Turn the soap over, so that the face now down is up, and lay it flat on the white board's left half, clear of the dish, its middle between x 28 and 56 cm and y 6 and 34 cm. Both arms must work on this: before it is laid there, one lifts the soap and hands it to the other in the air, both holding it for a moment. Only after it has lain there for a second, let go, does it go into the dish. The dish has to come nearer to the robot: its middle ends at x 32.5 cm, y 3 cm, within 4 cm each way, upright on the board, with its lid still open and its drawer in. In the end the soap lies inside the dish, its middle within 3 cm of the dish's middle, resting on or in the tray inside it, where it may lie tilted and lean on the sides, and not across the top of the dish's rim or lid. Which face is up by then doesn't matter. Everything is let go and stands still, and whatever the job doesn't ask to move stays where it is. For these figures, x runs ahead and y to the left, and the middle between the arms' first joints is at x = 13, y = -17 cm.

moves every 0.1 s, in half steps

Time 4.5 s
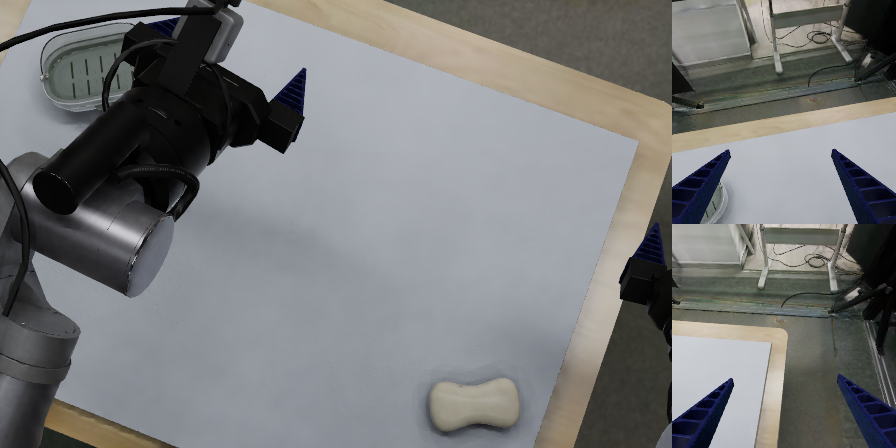C579 R584731291519561577597500476104e549693177 L480725336541556572586503449104e426694227

R488504492495508505500 L490504500497504505500
R478508482490516510500 L478508503494508512500
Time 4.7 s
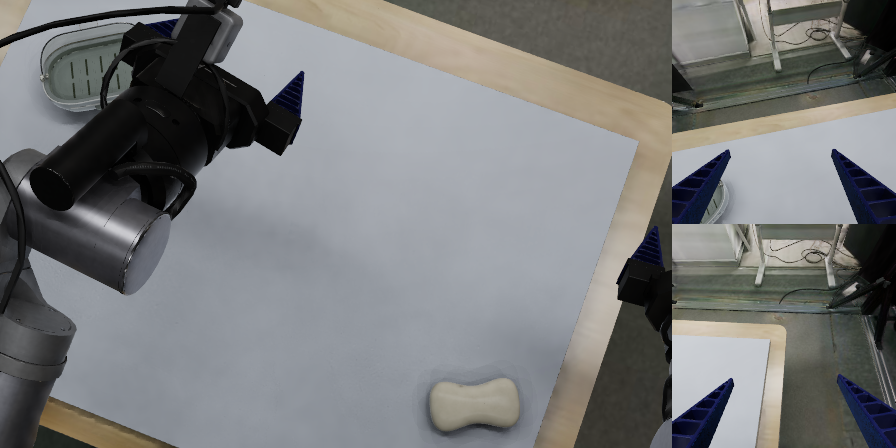C579 R583732290521563574596501472104e547693178 L479726336541558570585505447104e424693229

R465508479489522515500e477502507 L467508507493512516500e435480549
R461510474487526517500e483502506 L462512506492516518500e428474555
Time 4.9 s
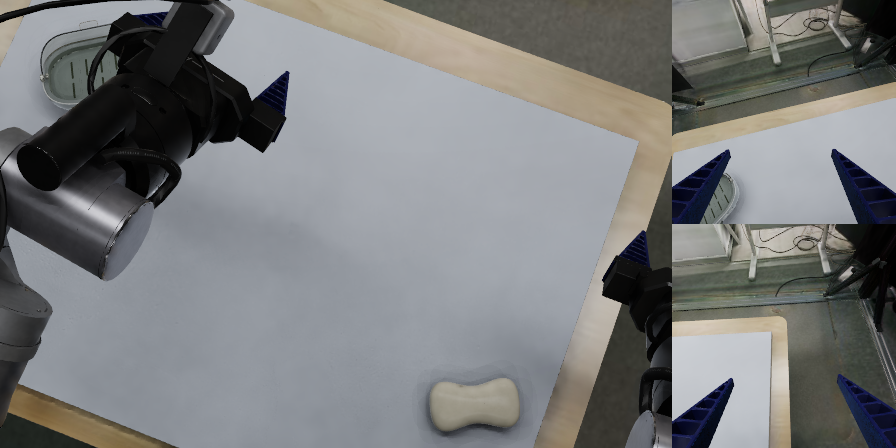C579 R580733287524568569593505463104e544693179 L475727337541562567582508443104e418691234

R457510473486526518500 L458516505490518521500
R455510475486526520500 L460514505490516521500
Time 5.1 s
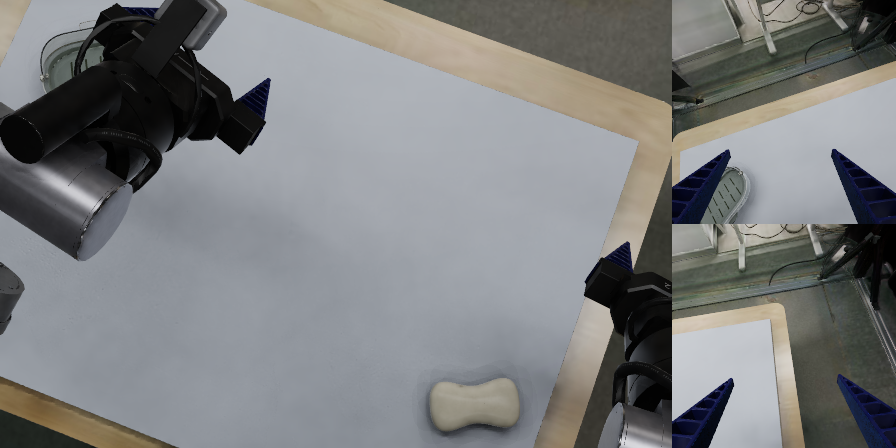C579 R576735284526573563588509453104e541694181 L471729337540568562577512437104e412689239

R456508477488526519500e491502516 L455512510490514521500
R459508474487526517500e509502512 L459514507490516521500
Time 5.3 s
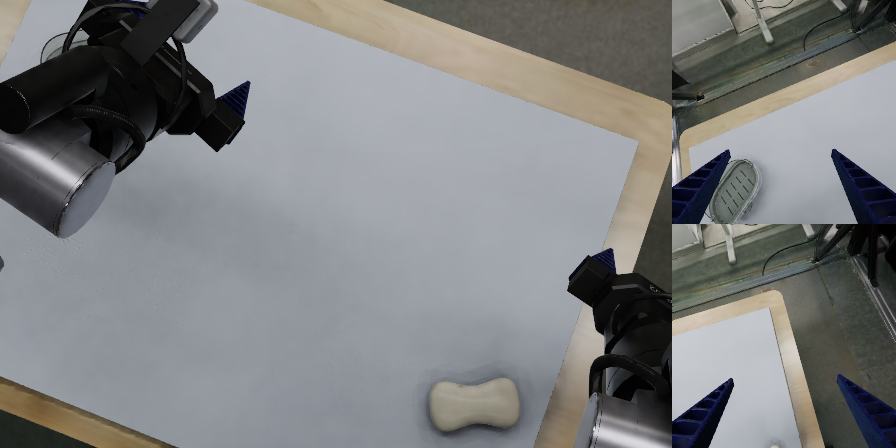C579 R571736281527578556581513443104e539694183 L467730337538573557572515432104e408686243

R459510474485526516500 L455516508490516521500
R457512475485526516500 L457518508490516519500
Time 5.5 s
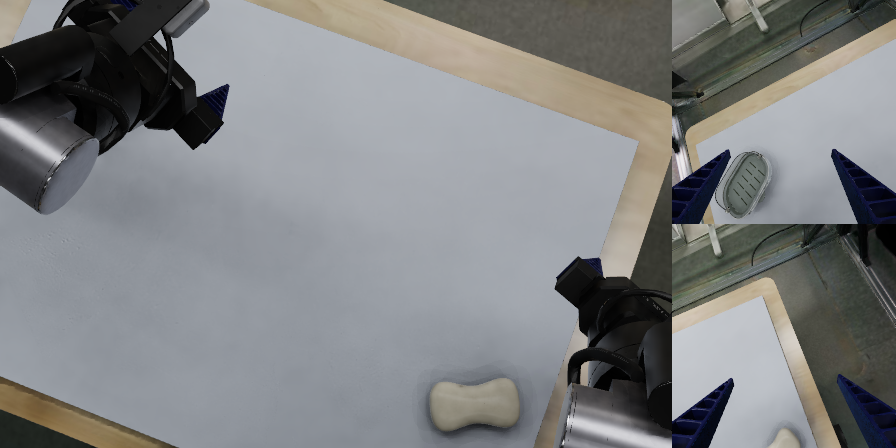C579 R569737278528582551576514437104e539694184 L464731338537576553568517429104e406684246

R455516475487526517500e510502518 L455520508490514521500
R457520473486526518500e516502517 L455522508490514521500
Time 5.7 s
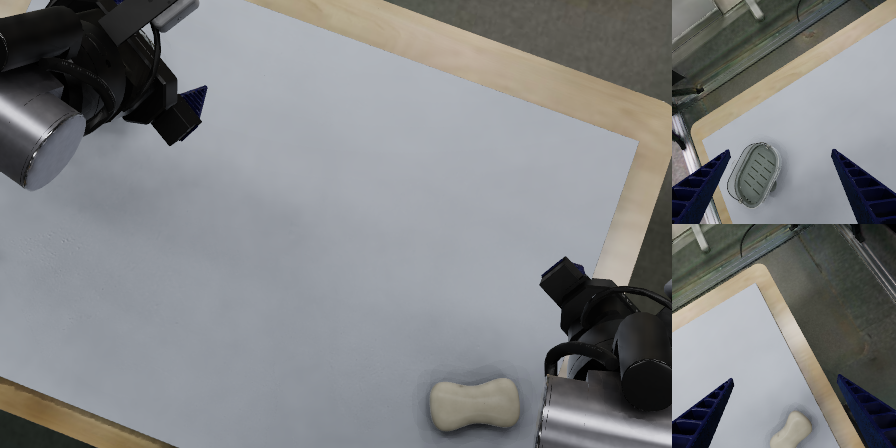C579 R563739274527587542566516426104e540694186 L458734339533582547561520423104e403681251

R457522471486524518500 L456526506488516519500
R455522473486526518500 L454528506488516521500
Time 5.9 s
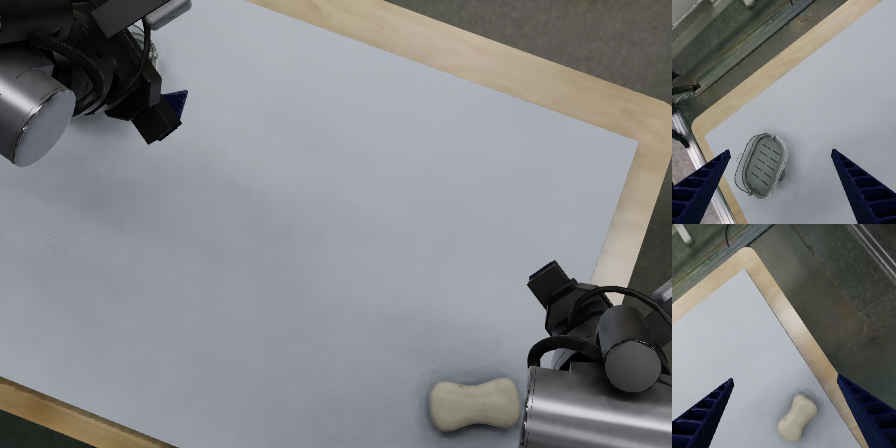C579 R560740272525590537560516422104e540694188 L455736339531585543556520420104e402679254

R454528469486528518500e510500516 L454530506490516521500
R455530471485526516500e513500513 L456532506490516519500
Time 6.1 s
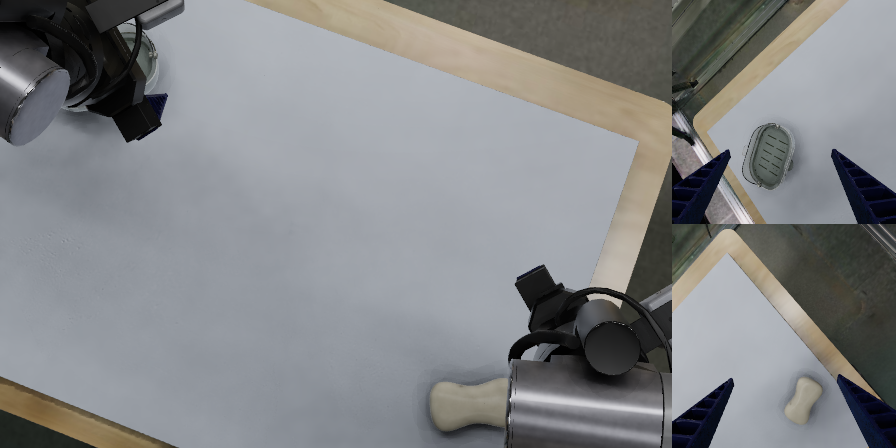C579 R554744268522594528547515413104e540694190 L449740340526589537548522415104e401676258

R456534467483524516500 L452536505488514519500
R454536467486526518500 L450536507488514521500
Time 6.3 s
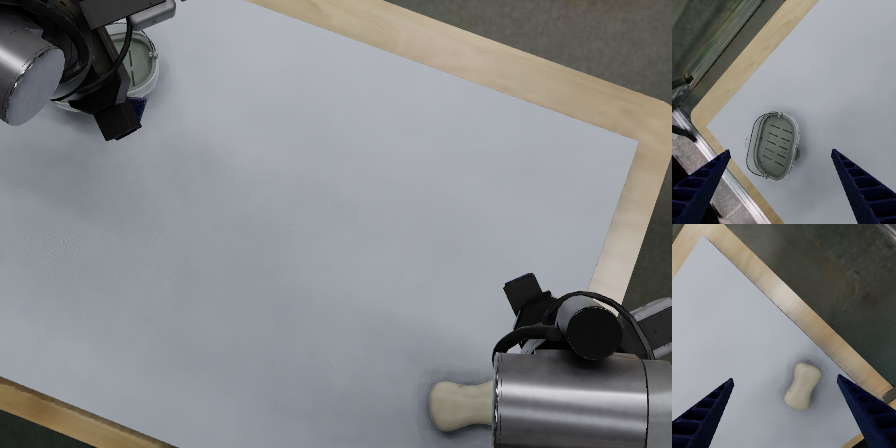C579 R549747265518596521538513408104e540694190 L444743340521592532541522412104e401675261

R451540466486526520500e507500503 L450540507490516521500
R453544465484526518500e511500502 L452542507490516519500
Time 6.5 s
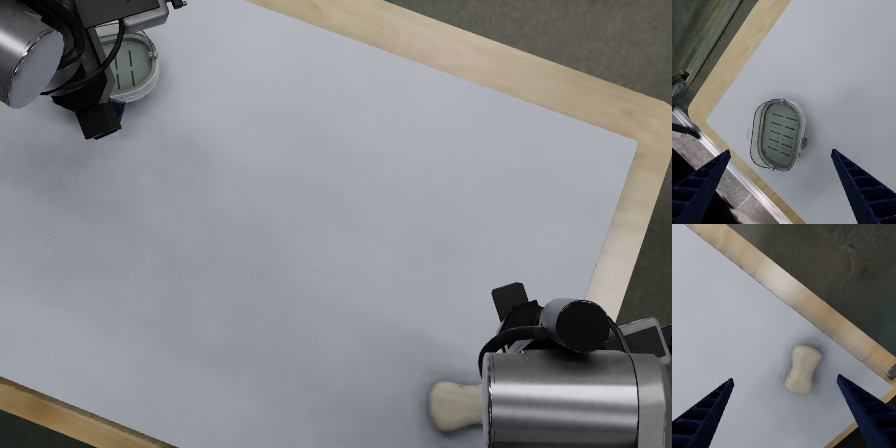C579 R544752261513598514527510404104e541694191 L439747341516595528534521408104e402673263

R477526479490514508500 L470528503492508512500
R478522482492510508500 L474522504494506510500
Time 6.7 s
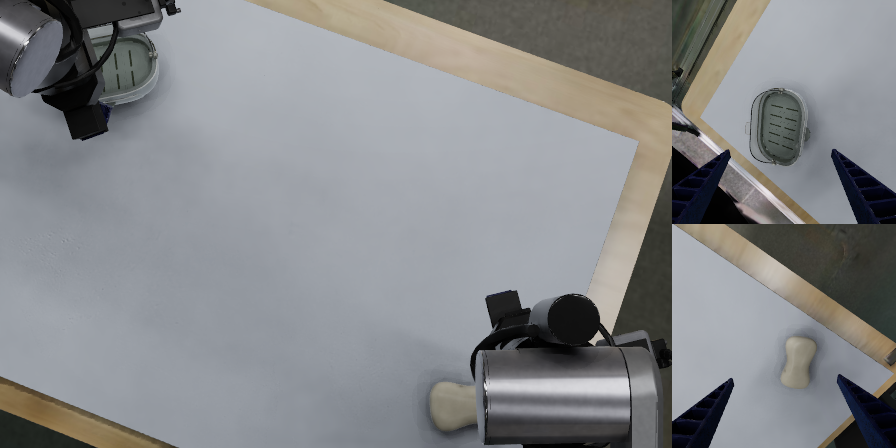C579 R541754259510599510523508403104e541694191 L436750341513596525531520407104e403673265

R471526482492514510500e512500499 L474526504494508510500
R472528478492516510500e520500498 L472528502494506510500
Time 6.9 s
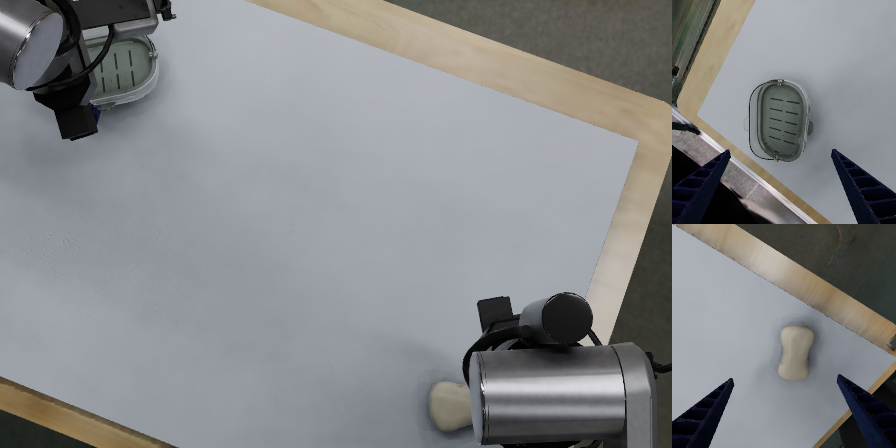C579 R538757257507600507516506401104e542694191 L433753341510597523527519406104e404672267

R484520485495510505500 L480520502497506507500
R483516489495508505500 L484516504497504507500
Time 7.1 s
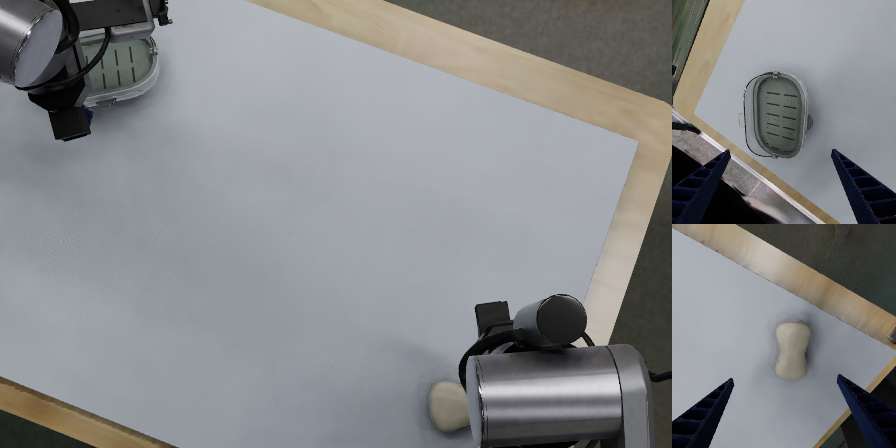C579 R537759256505600505513504401104e543694190 L431755341508597521525519405104e405672268

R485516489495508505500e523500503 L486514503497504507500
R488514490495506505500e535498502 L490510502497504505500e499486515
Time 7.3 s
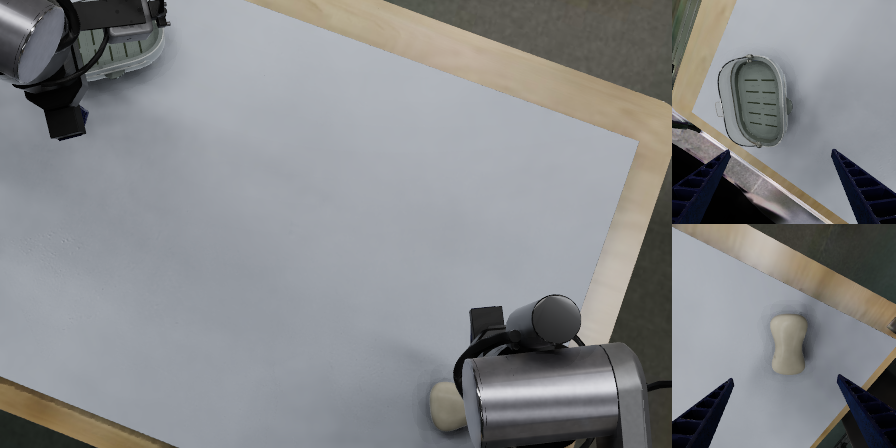C579 R535760255503600503509503400104e544694191 L430756342506598520523518404104e405671269

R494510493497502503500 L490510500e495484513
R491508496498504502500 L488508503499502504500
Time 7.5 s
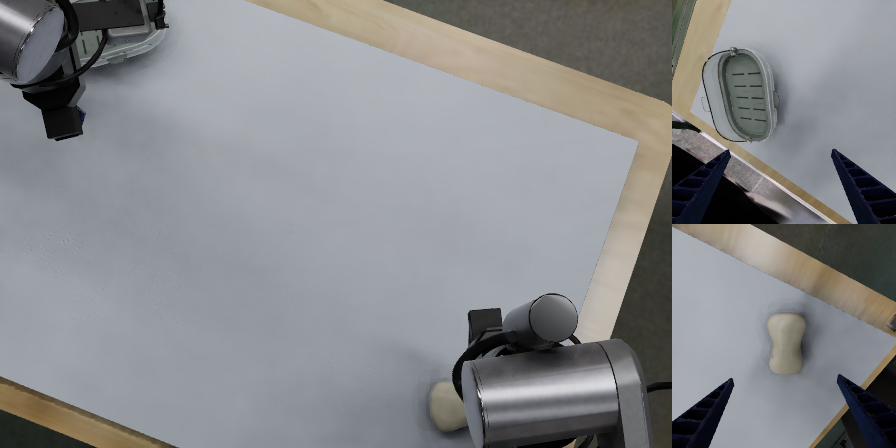C579 R534761255502600502509502400104e546694191 L429757342506598520522518404104e405670270

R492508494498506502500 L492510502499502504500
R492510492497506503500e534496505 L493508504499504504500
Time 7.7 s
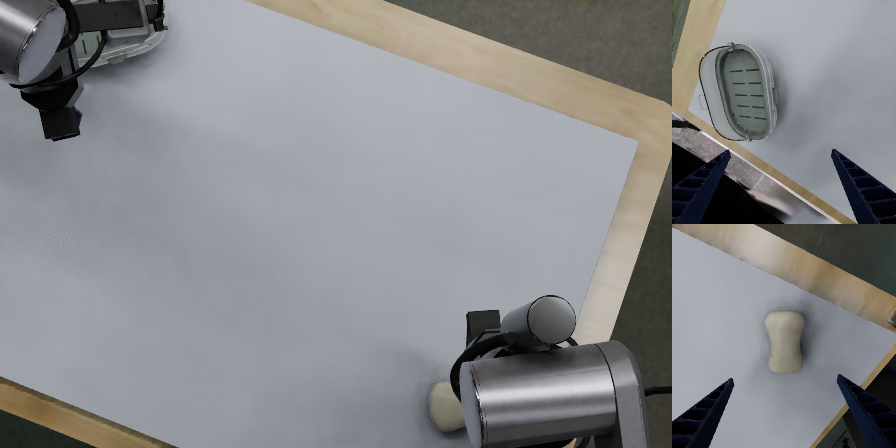C579 R533762254500600501506501400104e547694191 L428758342504598519521518404104e405670270

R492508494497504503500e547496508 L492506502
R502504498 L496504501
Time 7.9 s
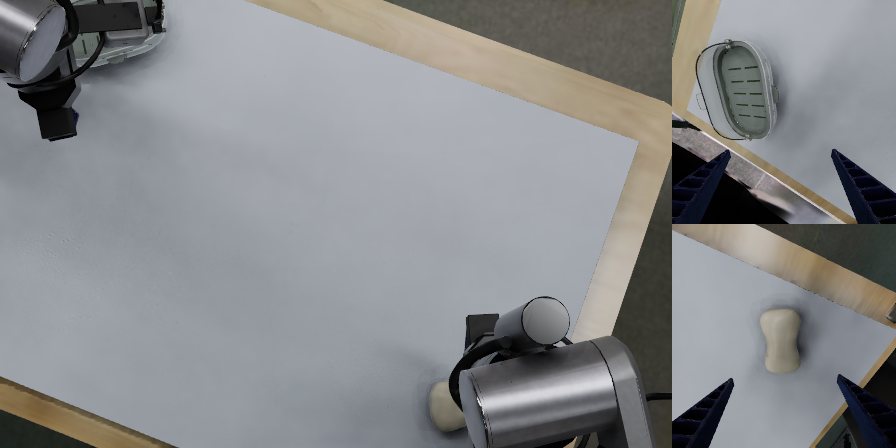C579 R533763253500600500505500400104e551693191 L427758342503598519520518404104e405670271

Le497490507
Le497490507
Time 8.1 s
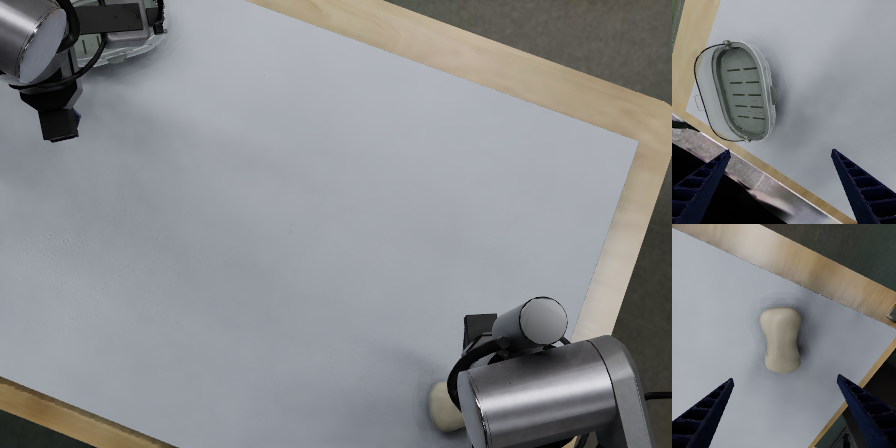C579 R532763253500600500505500400104e551693191 L428759342504598519520518404104e405669271

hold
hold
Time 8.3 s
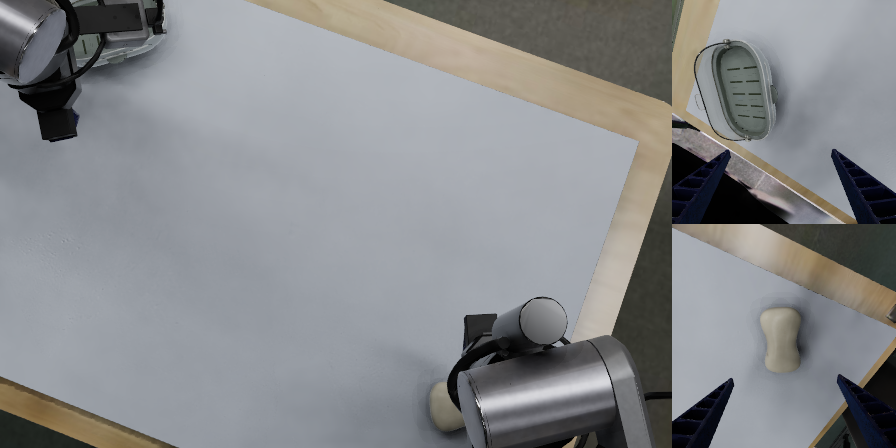C579 R532763253500600500505500400104e551693191 L427759342503598519520518404104e405669271

hold
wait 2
R500518502500500500486 L519506512500496502470
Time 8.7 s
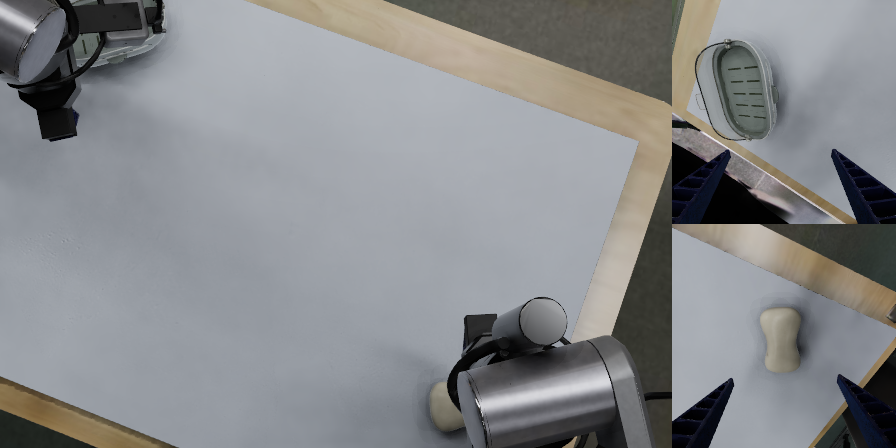C579 R532763253500600500505500400101e551693191 L428759343503598519520518404098e406669272

R501534504500502500486 L538512522503492503470
R502544502498502500479 L549518526505490503460
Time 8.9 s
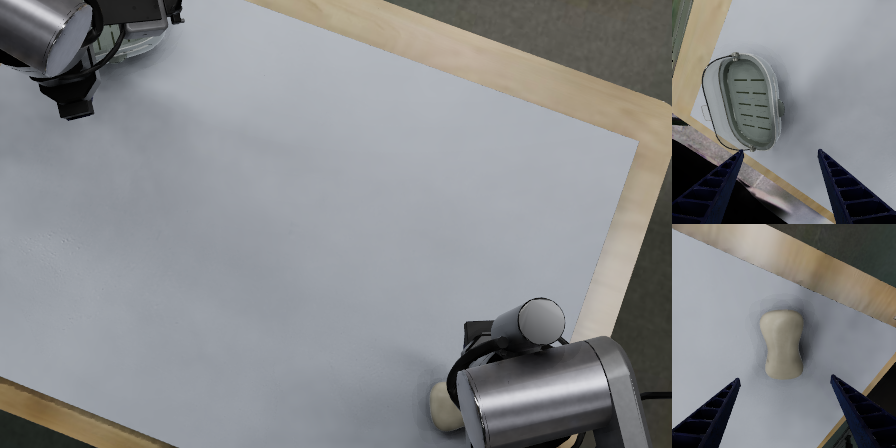C579 R533767254500600500505500400088e552693192 L432760345501598521524520405071e410670274

R500542502500500500486e532494515 L538520524505492503465
R502536502500500498492e539492518 L531518520502494502477
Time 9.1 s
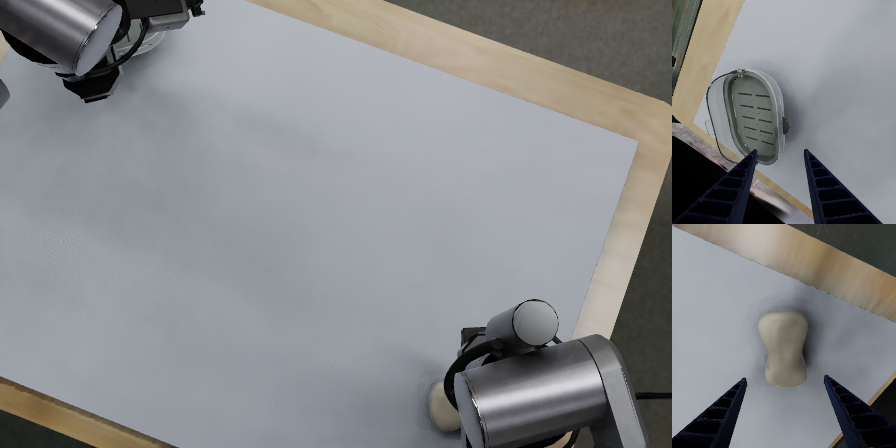C579 R533771254500600500504500400077e554693193 L436762347500598522526521406046e415671276

R506530501 L516520515502496502485
R498526500 L506522509500498502491
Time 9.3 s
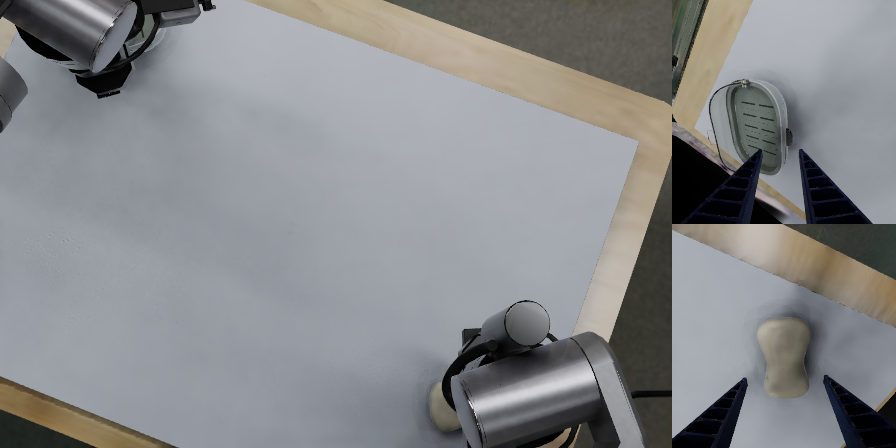C579 R533774254500600500504500400077e556692194 L438764349499597523527522406037e418672277

R500522498 L501522504500498502495
R500516500e519494510 L503516505
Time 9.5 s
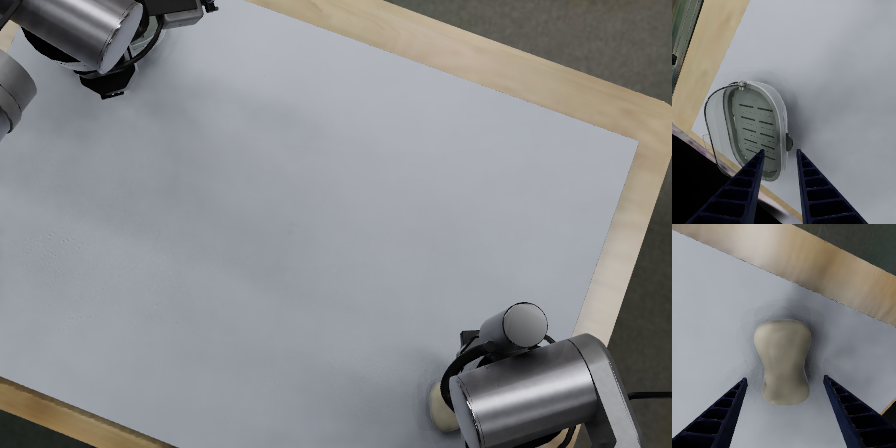C579 R533776254500600500504500400077e556692194 L438766349499597523528522407035e420672277

R500510502e525494513 L503512503
R504510501 L501510504
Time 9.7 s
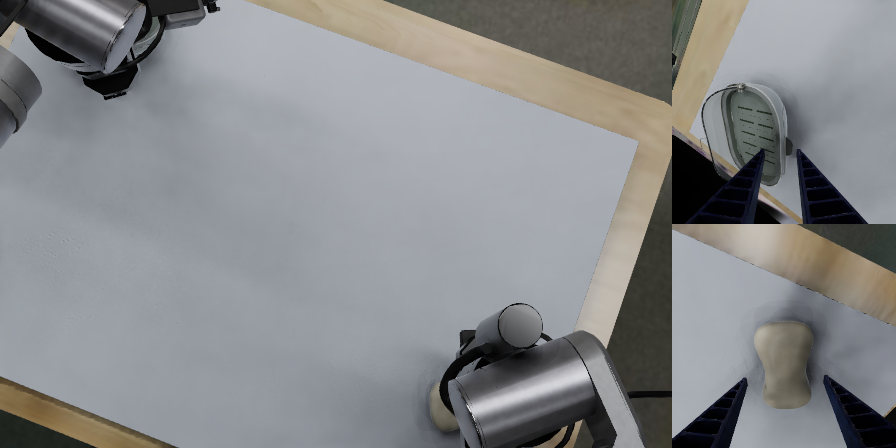C579 R533777254500600500504500400077e558692195 L438767350499597523528523407035e421672278

R500512500 L498512502
R500512498 L498514502
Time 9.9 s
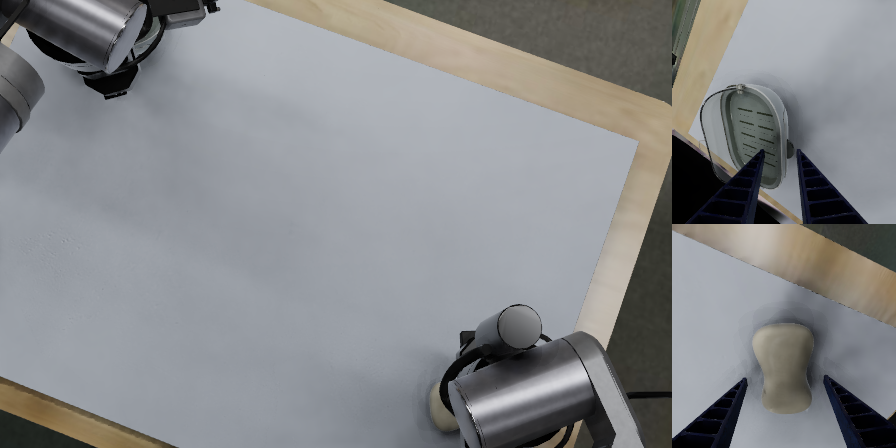C579 R533779254501600500504500400077e559692196 L438768350499597523528523407035e423672278

R500512500 L500512502
R498506500500498500460e512496510 L500506500500500500466
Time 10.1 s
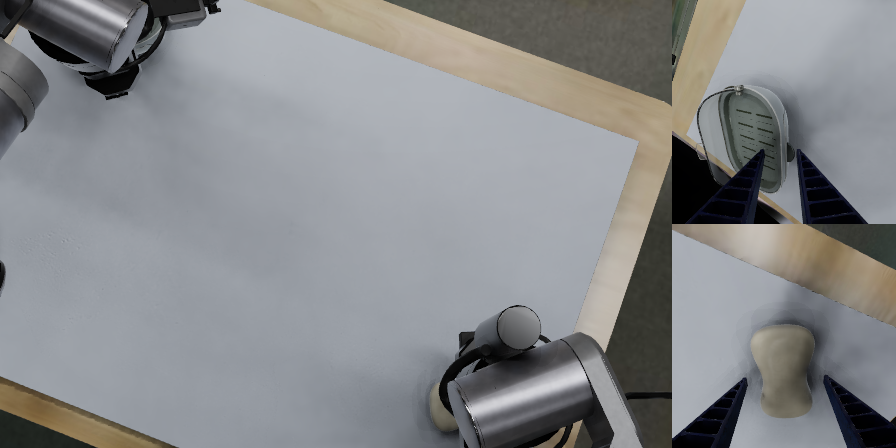C579 R533780254500600500504500400070e559692196 L438769351499597523528523407028e424672279

R500502500500500500460e514496507 L500502500500500500466
R502500502500500500468 L500502500500500500480
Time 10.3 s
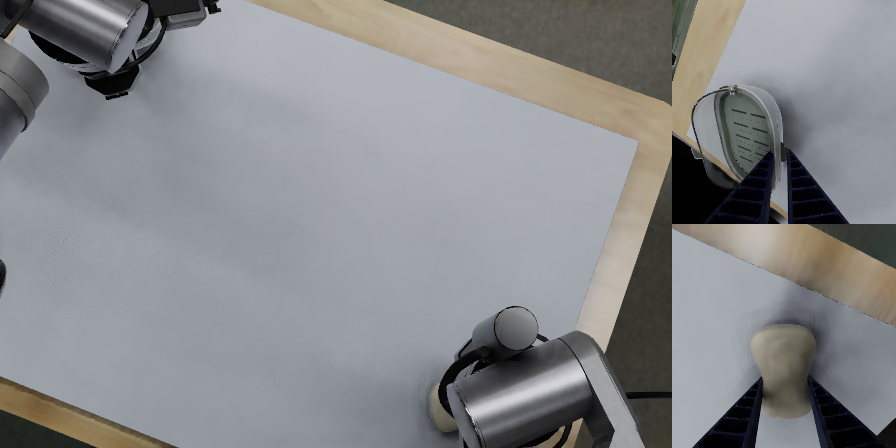C579 R533780254500600500504500400044e560691197 L438769351499597523528523407016e424672279

R500500502500500500487 L500502498500500500486
R500500502500500500487 L502502498498500500486
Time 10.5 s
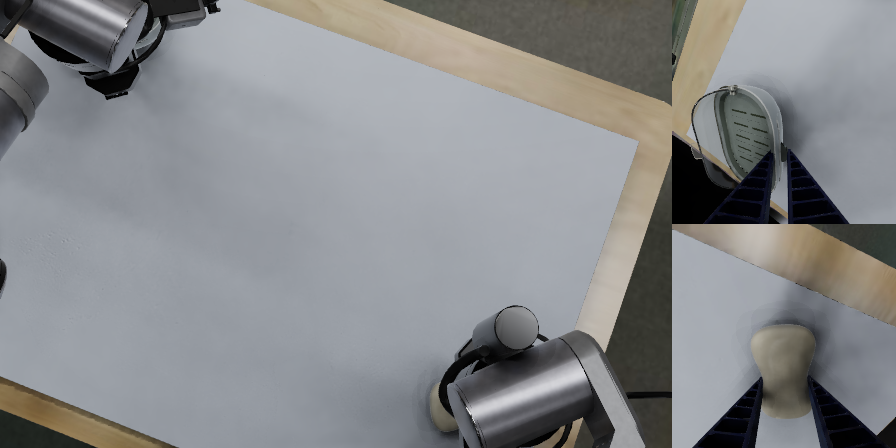C579 R533780254500600500504500400044e560691197 L438770351498597523528523407016e424672279

R500500500500500500488 L502502498498500500486
L502500498
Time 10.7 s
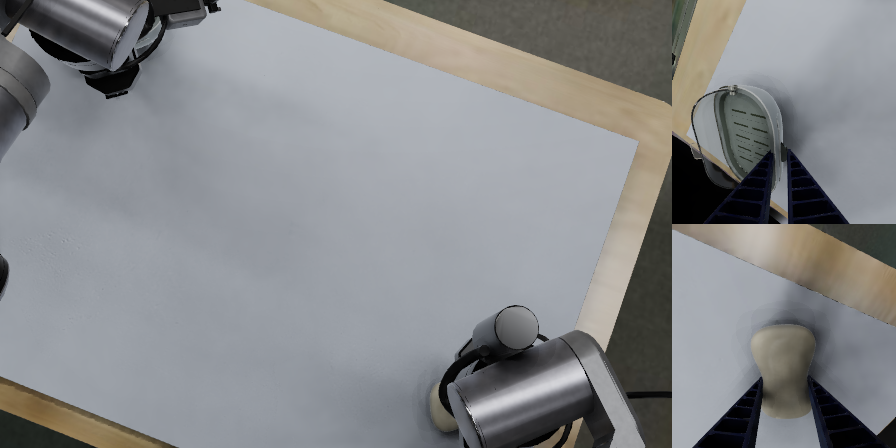C579 R533780254500600500504500400044e560691197 L438769351498597523528523407016e424672279

hold
hold
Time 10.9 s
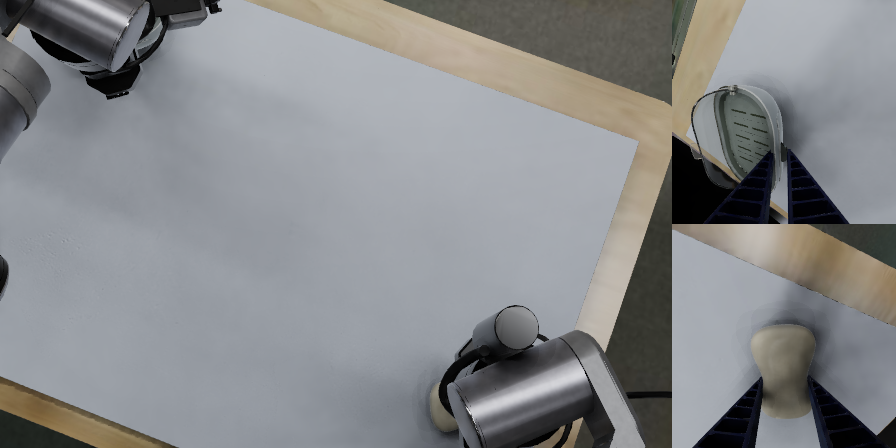C579 R533780254500600500504500400044e560691197 L438769351498597523528522407016e424672279

hold
hold
R500472500 L500486498
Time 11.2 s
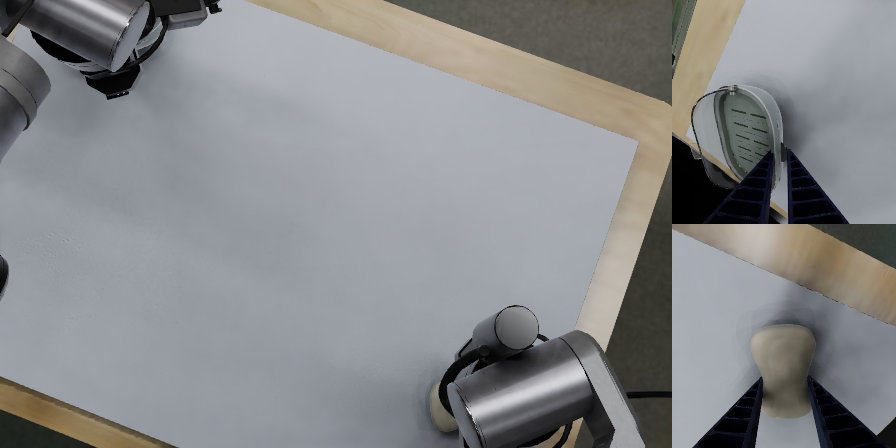C579 R533779254500600500504500400044e560691197 L438769350498597522528522406016e424672279

R500442500 L500474498
R497428507508496506490 L506472488502494500490
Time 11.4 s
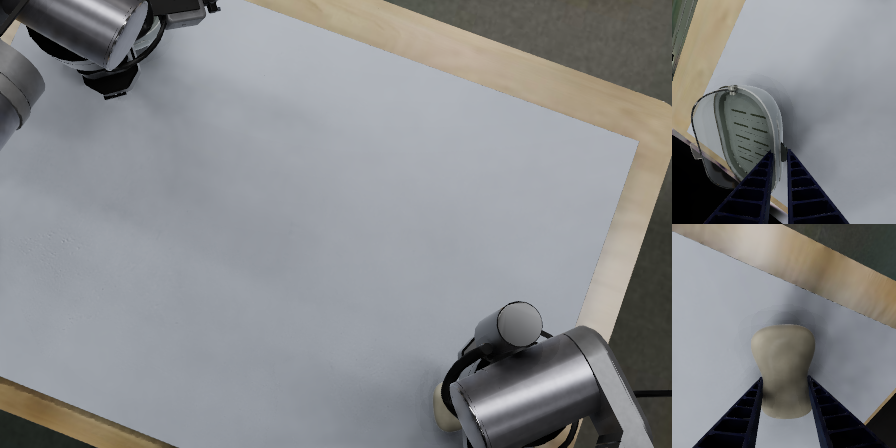C579 R533773254500600500505500400044e562691196 L438767349498598522529522407016e422672278

R495426507513494511490 L515478476502488500490
R498436502511494512490 L514486472502490500490
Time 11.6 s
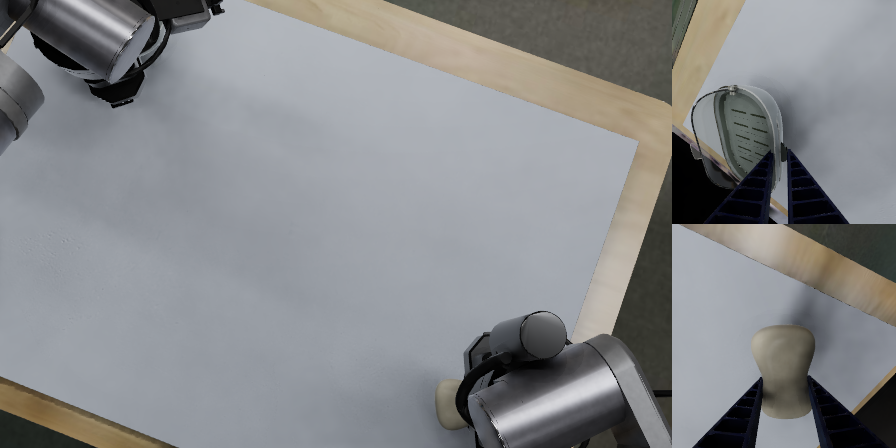C579 R533765255496600504507505400044e565690193 L440765346497598522533522408016e419673276

R495450507518492516490 L520490463502484500490
R496460509523488521490 L523494446502476500490
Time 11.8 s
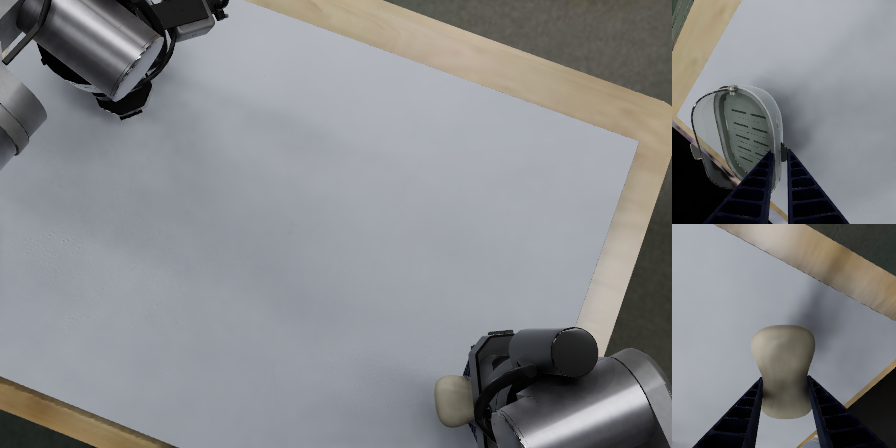C579 R532761256489599511511513401044e568689189 L441764341495597522541522411016e417674273

R498478502516494515490 L520498463502486500490
R499480504516494515490 L522498462500486500490
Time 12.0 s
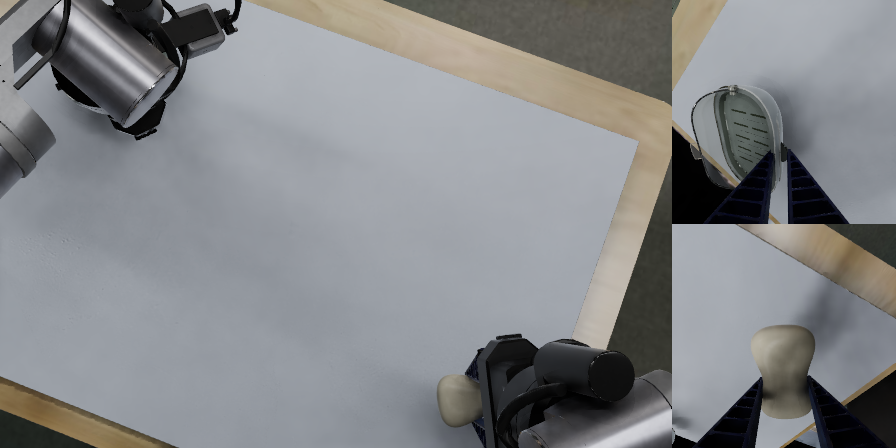C579 R532759256483597517512519403044e571687184 L443764337494597522546522414016e416676271

R493472506521488522490 L524496452500476500490
R503480503515494513490 L524500460500486498490
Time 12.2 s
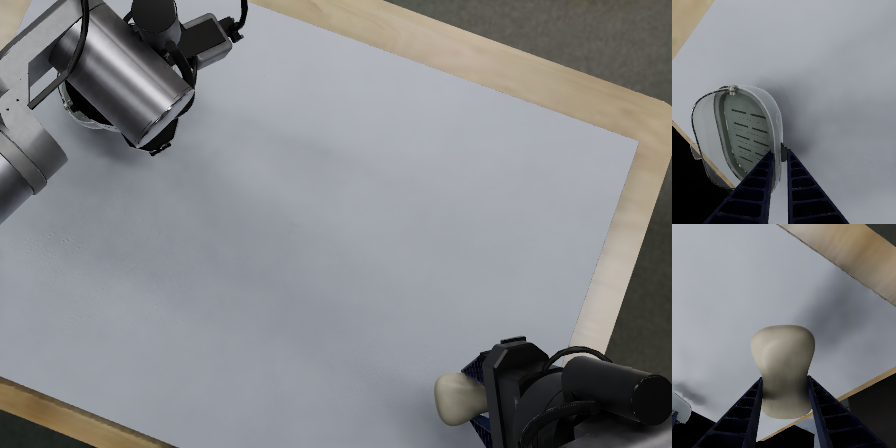C579 R531756257475594523515527405044e573686180 L446764332493598521552521418016e416678269

R499478504515494513490 L520498461502486500490
R494470508521490522490 L522496450502476502490
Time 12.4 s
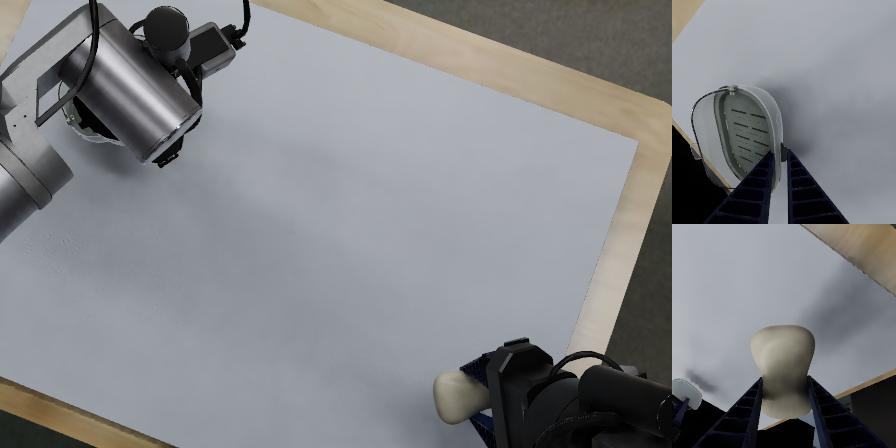C579 R530753258469591528516534407044e575685178 L447764327491597521558522422016e416680266

R503480503515494513490 L523500458500484500490
R503480503515494513490 L522498460502484500490
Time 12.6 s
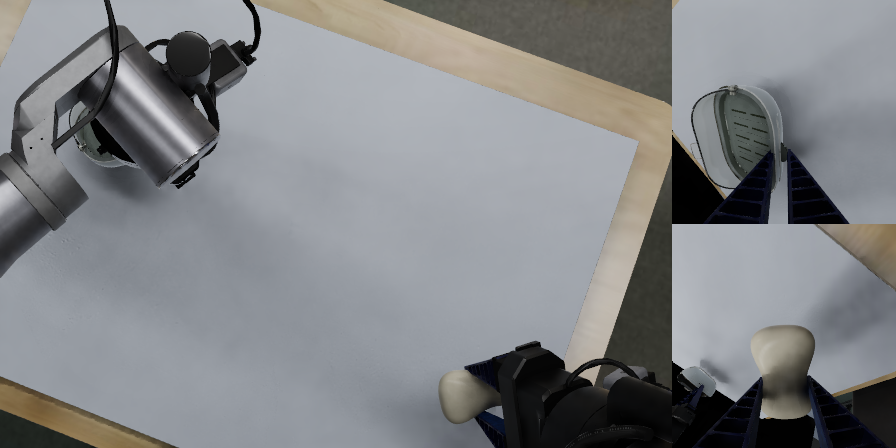C579 R530751258463587532517540410044e577683174 L450764323489597520563522426016e417682264

R494468508521488522490 L522498450502476500490
R505482503513494513490 L523500458500486498490
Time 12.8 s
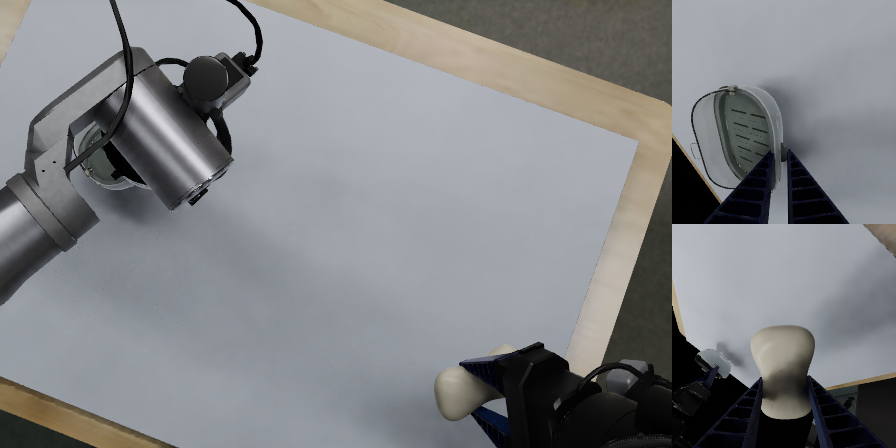C579 R530748259456582536517547414044e579681172 L452764317488598519569522431016e418683261

R505484503513496513490 L520498461500486500490
R495472505521490522490 L524496450502476502490
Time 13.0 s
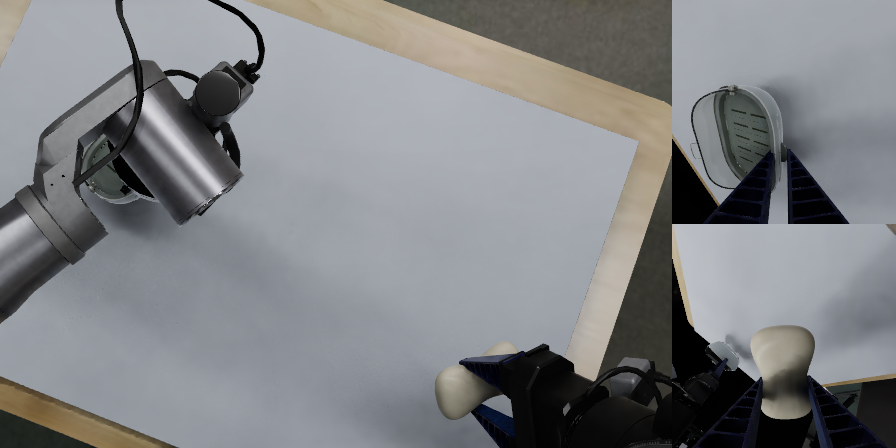C579 R529746259449576540517554418044e580680170 L454764313486597518574522436016e418685259

R503484503515494513490 L523500458500484500490
R503484503513494513490 L520500461500484500490
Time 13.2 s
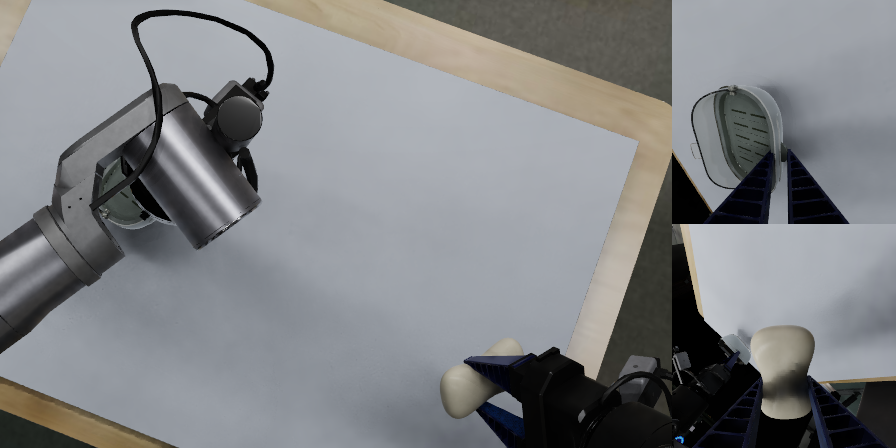C579 R529744260445571543516560422044e580678169 L456764308485597517577522441016e420687257

R495470505521490522490 L522498450502476500490
R505484503513496513490 L523500458500484498490
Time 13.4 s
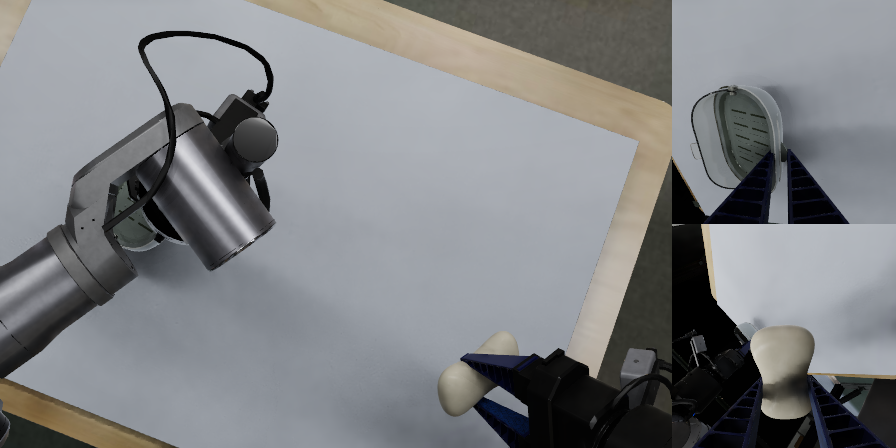C579 R529741260438564546515566427044e581678168 L458764303484598516582522447016e422688254

R505484503513494513490 L520498461500484500490
R497470507521488522490 L522496450502476502490
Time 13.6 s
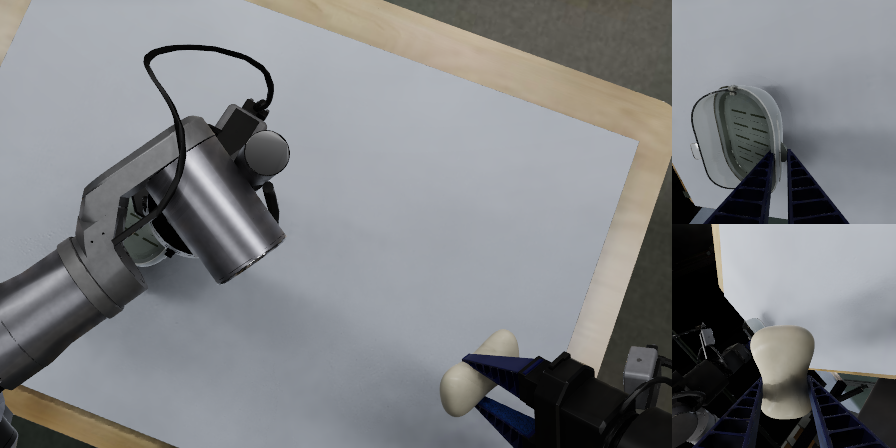C579 R528738261433557547513572432044e580678168 L460764299483597515586522453016e423689252

R503482505514496515490 L521500458500484498490
R501482506514494515490 L519500459500484500490e506506488
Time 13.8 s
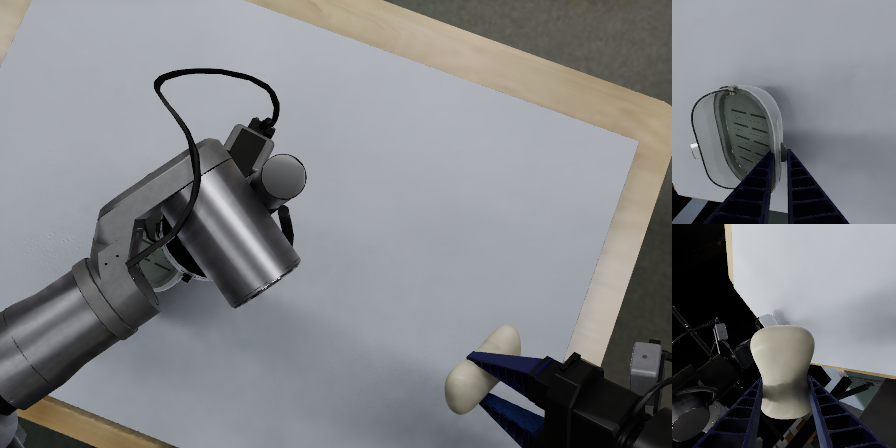C579 R528736261429551548511576436044e579679169 L462764294482597513588522459016e425691249

R495470505521488522490 L524498450502476500490e511506483
R502480508513494513490 L522498460502486500490
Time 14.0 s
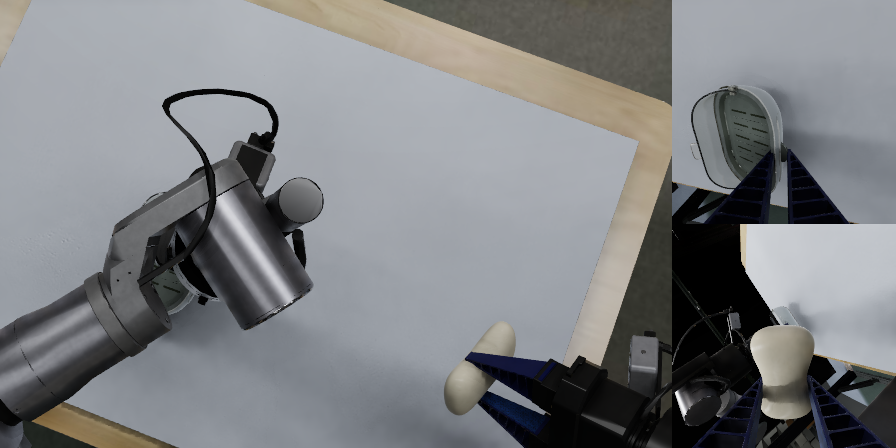C579 R528734261424542549508581442044e578681170 L465764289481597512591522466016e426691248

R502478510514494515490 L518498463502484500490
R495468507523488521490 L520498452500478500490
